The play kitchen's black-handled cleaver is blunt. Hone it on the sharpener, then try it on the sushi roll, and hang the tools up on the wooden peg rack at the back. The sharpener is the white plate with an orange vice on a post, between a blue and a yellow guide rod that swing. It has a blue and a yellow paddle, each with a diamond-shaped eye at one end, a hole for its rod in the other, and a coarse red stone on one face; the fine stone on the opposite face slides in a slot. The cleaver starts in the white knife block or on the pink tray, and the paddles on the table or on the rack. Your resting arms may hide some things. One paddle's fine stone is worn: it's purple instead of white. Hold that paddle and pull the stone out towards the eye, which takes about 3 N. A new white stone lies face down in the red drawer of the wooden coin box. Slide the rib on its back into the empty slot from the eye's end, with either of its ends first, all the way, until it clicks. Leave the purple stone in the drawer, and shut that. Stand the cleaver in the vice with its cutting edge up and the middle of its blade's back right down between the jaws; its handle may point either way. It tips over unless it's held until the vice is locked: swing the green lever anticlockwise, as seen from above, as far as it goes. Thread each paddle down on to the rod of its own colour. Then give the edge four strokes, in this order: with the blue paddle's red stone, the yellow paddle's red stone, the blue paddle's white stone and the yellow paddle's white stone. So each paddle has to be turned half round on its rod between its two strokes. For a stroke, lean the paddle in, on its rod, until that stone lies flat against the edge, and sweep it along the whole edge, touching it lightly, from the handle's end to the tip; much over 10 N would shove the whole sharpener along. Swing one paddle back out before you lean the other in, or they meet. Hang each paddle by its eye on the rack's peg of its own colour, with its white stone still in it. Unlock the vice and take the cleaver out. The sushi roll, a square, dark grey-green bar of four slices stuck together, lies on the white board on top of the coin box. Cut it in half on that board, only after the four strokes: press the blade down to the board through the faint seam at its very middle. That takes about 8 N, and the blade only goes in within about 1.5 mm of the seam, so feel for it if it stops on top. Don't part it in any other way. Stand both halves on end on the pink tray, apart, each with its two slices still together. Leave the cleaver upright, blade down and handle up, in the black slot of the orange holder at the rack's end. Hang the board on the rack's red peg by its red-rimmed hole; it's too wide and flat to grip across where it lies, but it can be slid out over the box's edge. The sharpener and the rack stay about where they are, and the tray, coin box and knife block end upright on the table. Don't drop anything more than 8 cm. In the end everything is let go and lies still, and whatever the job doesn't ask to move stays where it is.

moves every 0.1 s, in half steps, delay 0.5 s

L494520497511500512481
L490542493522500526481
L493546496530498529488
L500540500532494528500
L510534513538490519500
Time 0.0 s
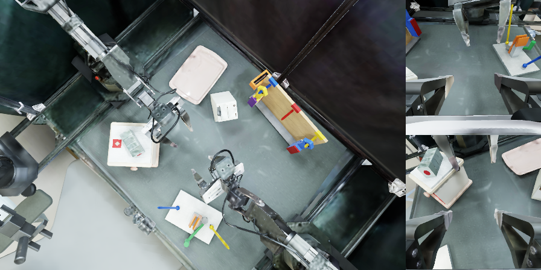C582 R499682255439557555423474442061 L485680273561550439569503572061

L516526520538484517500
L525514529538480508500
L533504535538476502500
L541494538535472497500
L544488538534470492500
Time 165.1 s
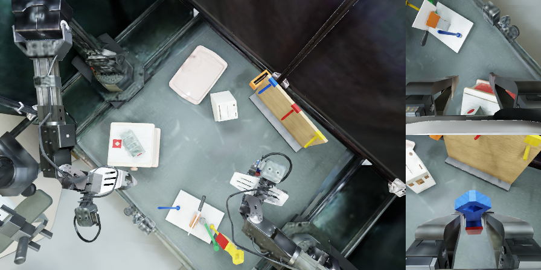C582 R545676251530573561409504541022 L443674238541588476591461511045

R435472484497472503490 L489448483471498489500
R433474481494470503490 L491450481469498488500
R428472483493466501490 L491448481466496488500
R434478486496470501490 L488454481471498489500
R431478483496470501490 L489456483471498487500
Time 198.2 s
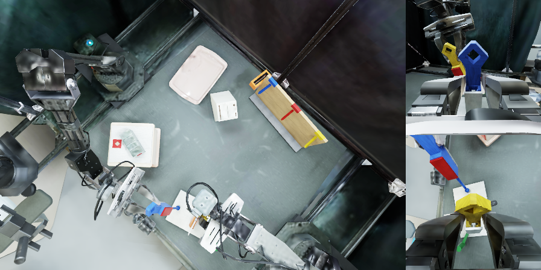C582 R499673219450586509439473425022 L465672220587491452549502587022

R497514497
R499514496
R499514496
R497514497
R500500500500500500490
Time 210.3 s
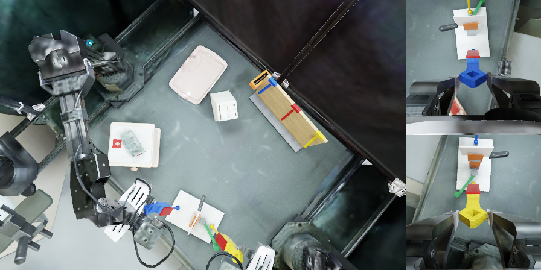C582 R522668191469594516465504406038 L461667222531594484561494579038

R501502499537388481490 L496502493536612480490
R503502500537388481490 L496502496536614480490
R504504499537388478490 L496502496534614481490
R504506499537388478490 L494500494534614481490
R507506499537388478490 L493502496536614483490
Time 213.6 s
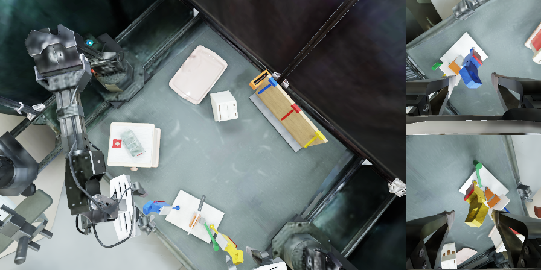C582 R522668191471594516595528512053 L462667224531594483539471412053

R493494498463614522500 L503500492463384519500
R493492498476572515500 L506500492476426512500
R492492500490530510500 L510500493490468504500
R492492500497508506500 L511502495497492500500
R490492498 L511502495
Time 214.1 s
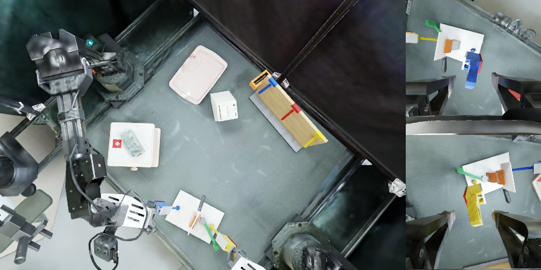C582 R523668191471594516560531426053 L460667223531594484594467488053

R490492498 L511502495
R492492500 L511500495
R493492498 L510500496
R496496498 L507500496
R497498500
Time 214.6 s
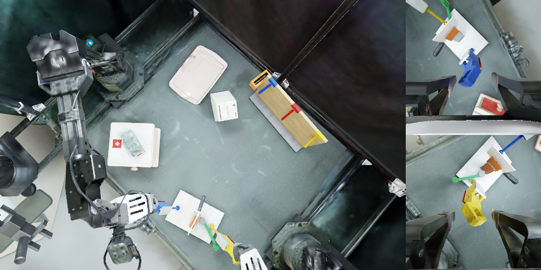C582 R523669191470594516524523406053 L459667222530594484592475529053

hold
hold
R500500500487542507500 L500498500486458508500
R500500500473584515500 L500500500473416515500
R500500500464608517500 L501500501466392519500
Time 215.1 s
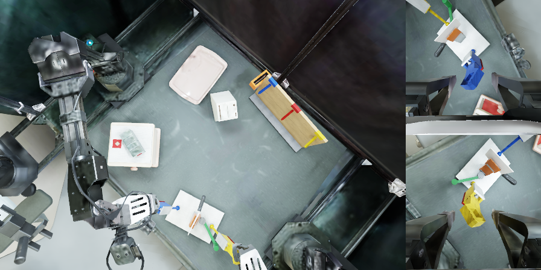C582 R522668191469594516523523405053 L460667222531594484592475530053

R501500501463612519500 L501498501463388519500
R498504504482570525500 L501502501467430501500
R498510504503528530500 L503504503475474480500
R497514503519502534500 L500500503480498464500
R497516500523496536500 L492498500480506458500
R499518501523496536500 L489500500480506458500
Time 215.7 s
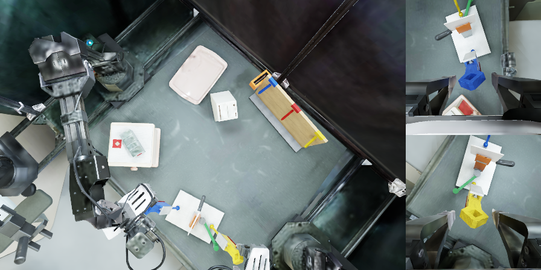C582 R522668191469594516470506405053 L461667221531594484565492576053

R497520503523496536500 L493500501480506458500
R497520503525494535500 L496500501483506459500
R496518501526494533500 L497502503484506457500
R497518503526494533500 L494502503484508457500
R496518501526494533500 L494502503484508457500
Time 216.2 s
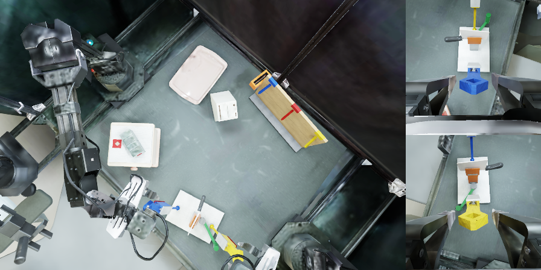C582 R521669192448581527449496414053 L463669220552581473545501589053

R497520503527494532500 L494500503484508457500
R497518503529494533500 L496500501483506456500
R500512503524494519500 L494504503486506456500
R501508501517494506500 L494510503488504456500
R503508503510496499500 L494514503488504456500
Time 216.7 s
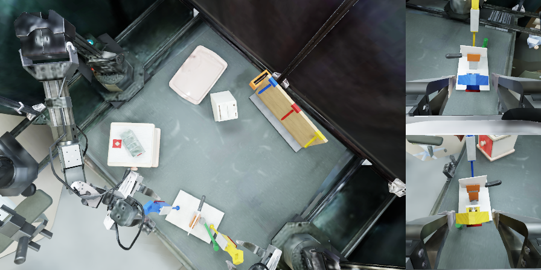C582 R520672192430561538449494414053 L464671220571560463545502589053

R503508503507498499500 L494514503488504456500
R503508503506500497500 L494514503487504454500
R504510504506500497500 L494512503487502454500
R503508500503498497460 L493512504487502454500
R503504500501498499460 L490512504487502454500
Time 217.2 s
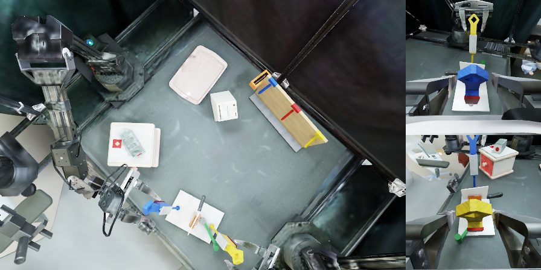C582 R519673192420543542451494413053 L464670220584530454546505588053

R501502501501500499460 L490510504494502470500
R501500501500500500479 L489508505500502483500
R500500500500500500479 L490506504503502494500
R500502500500500500479 L491508505
L491508505
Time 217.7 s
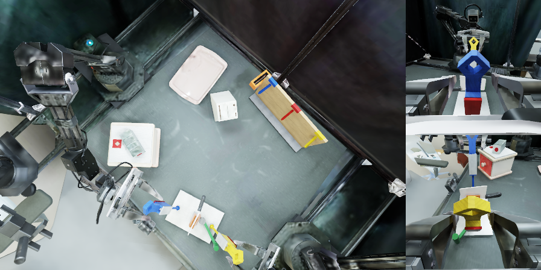C582 R519674193420542542452496413021 L465673219588493453547503588053

L491508505
L490506504503502497460
L494504503503502497460
L497502503501500499460
L500500500500500500479
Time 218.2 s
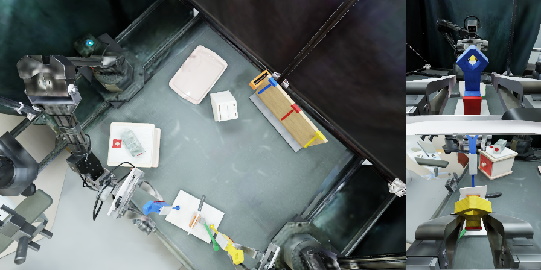C582 R519674193420542542452497412022 L465673219587487453548502588053

L501500501500500500479
L500502500500500500479
hold
hold
hold
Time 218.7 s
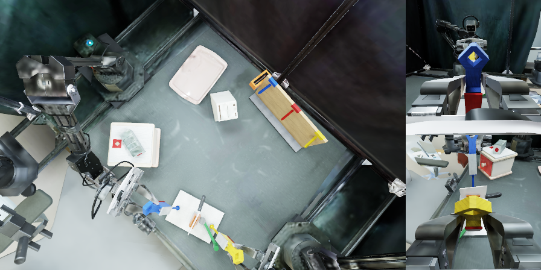C582 R519674193420542542452497412022 L464674220587487452548500588022

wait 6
L521492499501498516490
L541484500501496533490
L561478500500494544490
L571476499497494547490
L574480499497494547490
L576482499500494547490
L576486499499494545490
L578490501497494547490
L572492500496494542490
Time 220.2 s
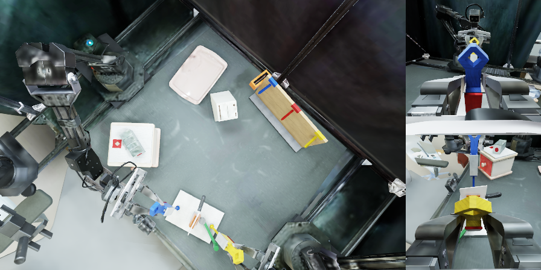C582 R519674193420542542452496413022 L471672219588506453546508588022

L565494502496494537490
L554492501496496531490
L534488498497498517490
L531486498495498513490
L530486497497498511490
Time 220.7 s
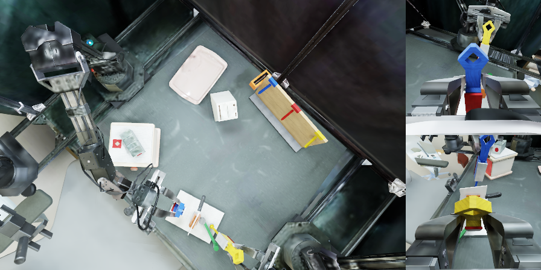C582 R519674193420542542452496413022 L484672219584534456539519590022

L534484498497496511490
L531486498496496510490
L530486497497498508490
L534484498497498508490
L533484499497498508490
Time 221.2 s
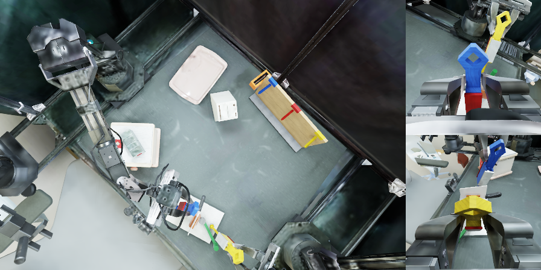C582 R519674193420542542452496413022 L491674219576549459533526591022

L531482501496498504490
L525478501
L520476498
L518476499
L518476499
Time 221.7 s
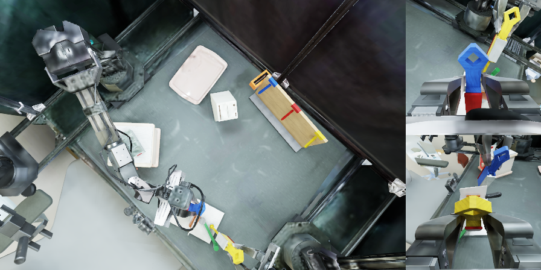C582 R519674193420542542452496413022 L495675219572557460529528592022

L518476499
L514480500
L508484500
L506488500
L503490500
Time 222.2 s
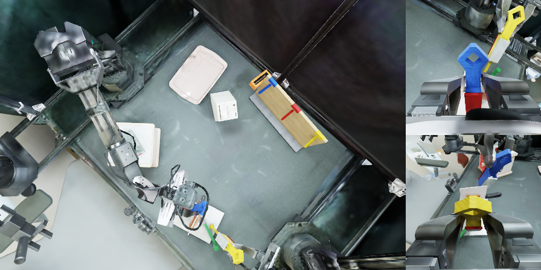C582 R519674193420542542452496413022 L496676219571558460528529592022

L504494502
L501494501
L501494501
L501494501
L501494501
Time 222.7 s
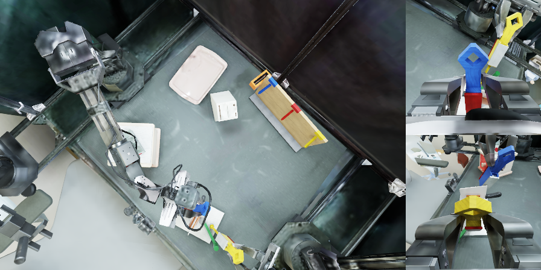C582 R519674193420542542452496413022 L498674219571557460528529591022

L501494501
L501494501
L501494501
L501496501
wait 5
L503502497501500504490
L510506493503498506490
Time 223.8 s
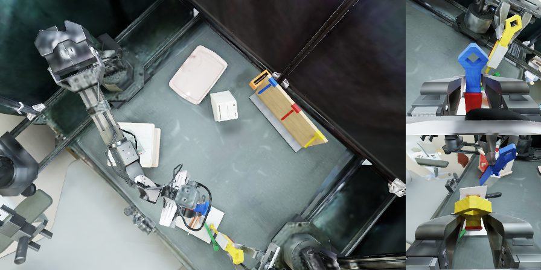C582 R519674193420542542452496413022 L498673219572557459528530591022

L513512490505498509490
L513526488507500510490
L509532489505500509490
L506528492503500506490
L504528496
L502526496
L502526496
L502526496
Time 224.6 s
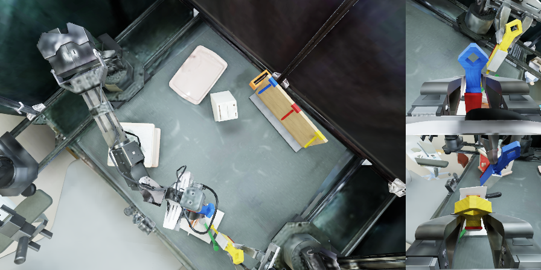C582 R519674193420542542452496413022 L501671218570559461526530592022

L500500500500500500490
L500500500
hold
hold
hold
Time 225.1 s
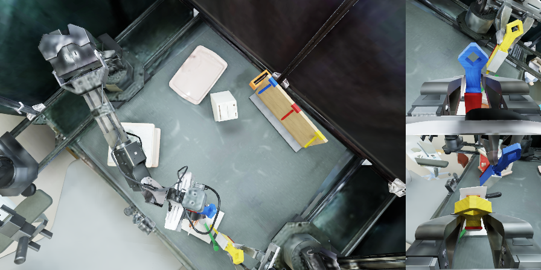C582 R519674193420542542452496413022 L501671217570560461526530592022

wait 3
L492504494506502497490
L483508485511506495490
L478508477516508493490
L472518471520512492490
L470514465517512492490
L468514461519514491490
L470514462520514492490
L470512460520514492490
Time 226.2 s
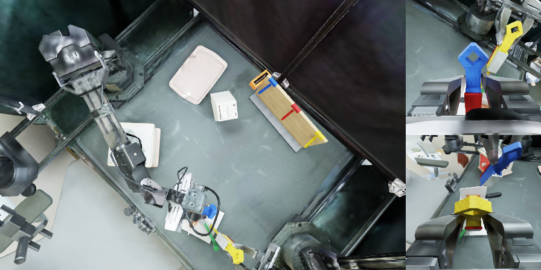C582 R519674193420542542452496413022 L501671217571560462526528592022

L471514461519512493490
L470514460519512493490
L473518460519512493490
L476520460519512493490
L473518460519512493490
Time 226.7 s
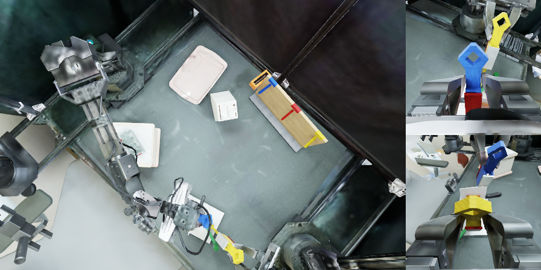C582 R519674193420542542452496413022 L499671212572559464534515593022

L471518461517510495490
L468520461519510493490
L467518462519512493490
L464520462519512493490
L466522464520512495490
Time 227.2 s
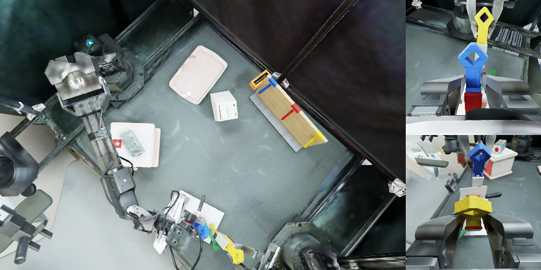C582 R519674193420542542452496413022 L496671205574559467540501592022

L466524464520512495490
L464526465520512495490
L463528467520512495490
L463530467520512495490
L467528474516510496490
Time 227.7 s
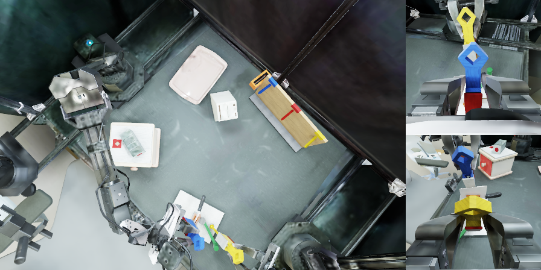C582 R519674193420542542452496413022 L493672199575559470545488589022

L467528477514510498490
L469528479514510498490
L467530477514510498490
L469526482511508497490
L472528485511506497490
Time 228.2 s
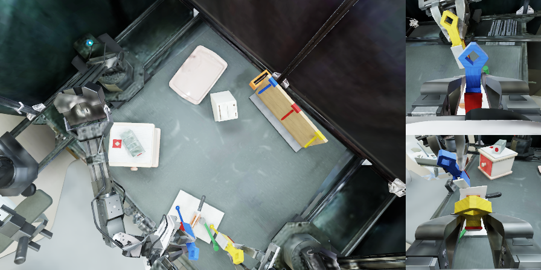C582 R519674193420542542452496413022 L490673194577558473549475584022

L471526484513506499490
L471528481513508499490
L471528481513508499490
L473528487510508499490
L476524489507506502490
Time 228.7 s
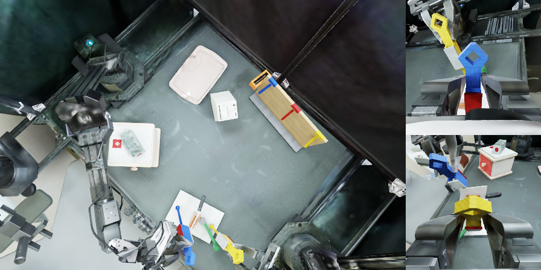C582 R519674193420542542452496413022 L488674191578557473551469580022

L479524492507504502490
L479524492507504502490
L500500500500500500490
hold
hold
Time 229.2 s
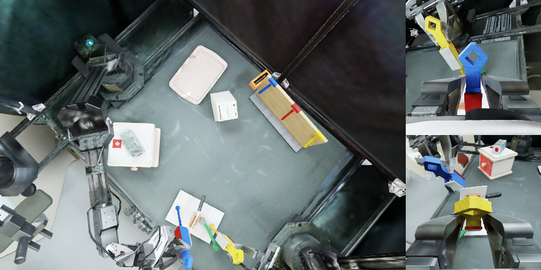C582 R519674193420542542452496413022 L487675189578557474552464578022

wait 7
L483506500499504496490
L466510502500506492490
L456500517488506487490
L451478533475504482490
L447460542465506478490
L442460547465508475490
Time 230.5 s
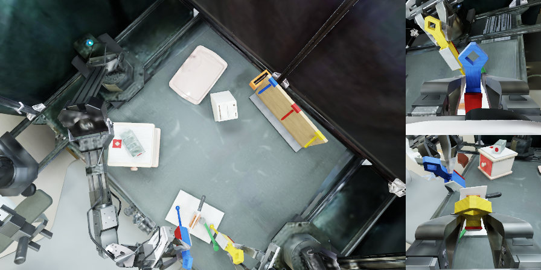C582 R519674193420542542452496413022 L487675189579556474552463577022

R490492512492500491490 L441466548464510474490
R477484525481500483490 L442470549464508474490
R474480536472504482490 L442478552465508475490
R472480535471506487490 L443482554465508475490
R474482530475504488490 L443490554467508474490
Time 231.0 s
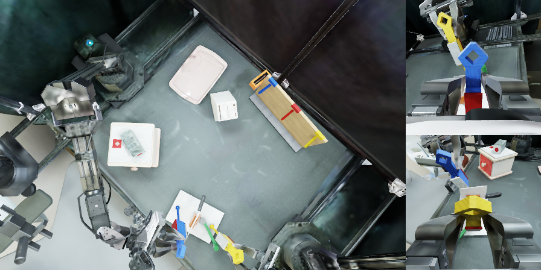C582 R519674193420542542452496413022 L482676196584543467548470583022

R474482530476504489490 L443494554465506472490
R471484536472506488490 L446498554465506472490
R466484543469508485490 L446504554465506472490
R460486551465510481490 L455508537478504477490
R456486555464508479490 L460512519489504480490
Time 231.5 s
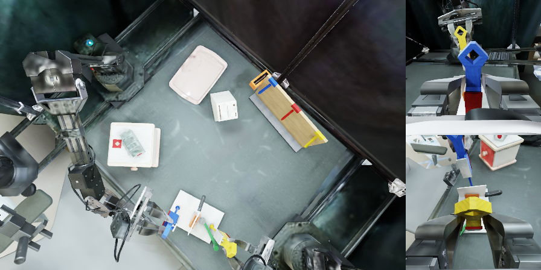C582 R515673197427558535452493412022 L474672208588517456546488588022

R458490554465508481490 L472514505496504487515
R462490550471506484490 L479510501499502493515
R466490540476504487490 L484510498502502496513
R472488535483504491490 L484510498
R475486529487502495490 L484508498
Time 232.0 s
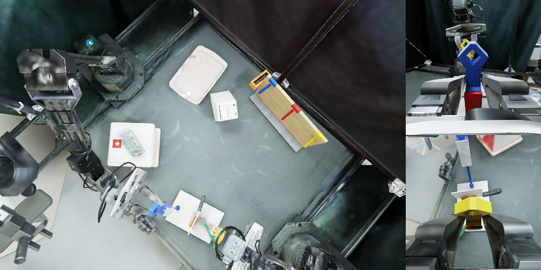C582 R508673207441578521447482417022 L466672220588490453547502588022

R480486525490502498490 L484508498
R484484524493502498490 L487506498
R484484521494502500490 L494506500
R484484521494500500490 L499504501
R484484521494500500490
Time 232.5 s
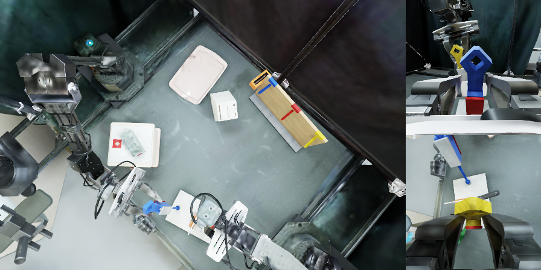C582 R503675214453588508441475423022 L466673220588488453547502588035

R488482517
R493480513 L500502500508500514500
R493478510503502506490 L499502499516500529500
R494480508504502507490 L497496500519500540500
R497480508504502507490 L497490500519500543500
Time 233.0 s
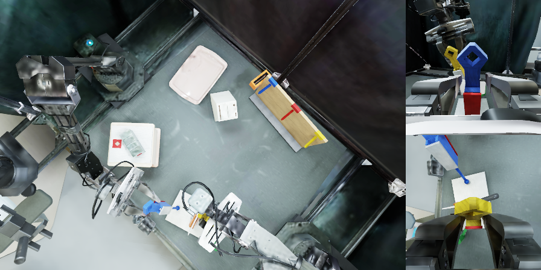C582 R500677217458591501439473425022 L464674220587487452548501588035

R497480508506500506490 L497486497517500544500
R496480507503502506490 L500484494516500543500
R496482504 L503482494514498544500
R497486503 L509484497514496544500
R499492501 L507480496506496530500
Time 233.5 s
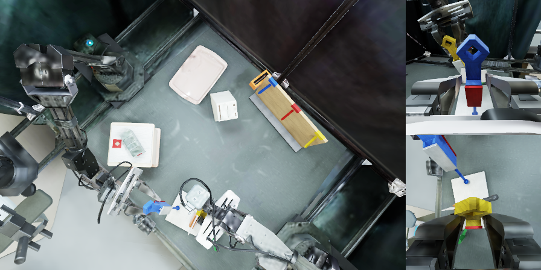C582 R500677218459591499439472426022 L463677220587511453548498588035

L509478495498498516500
L507476496494498506500
L509476495493500501500
L509472495494500500500
L509474495
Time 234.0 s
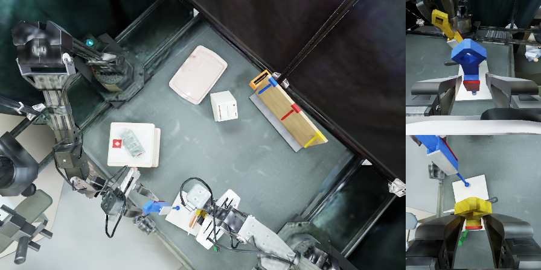C582 R499675219457590501439472426022 L462678220580541457549497587035

L509480497496498498464
L507490499497498500465
L503494497497500500478
L501494499499500499479
L501494499499500499479
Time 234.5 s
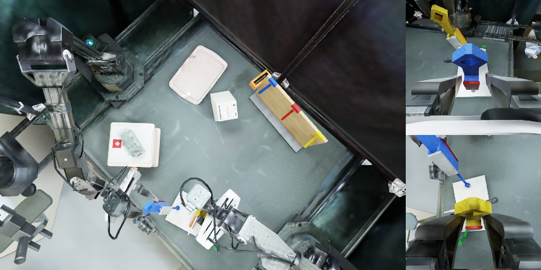C582 R499675219457590501439471426022 L462676220579545457548499588035

L499496499500500500479
L499496499
hold
hold
hold
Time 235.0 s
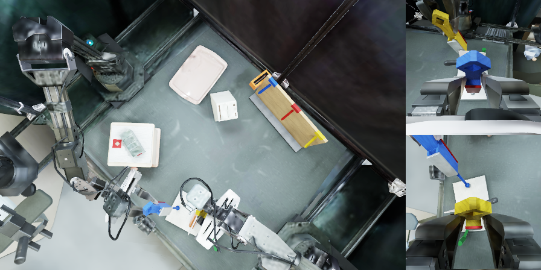C582 R499675219457590501439471426022 L463675220579544457548500588022

hold
hold
hold
hold
R496500501500500497490
R491506503499500493490
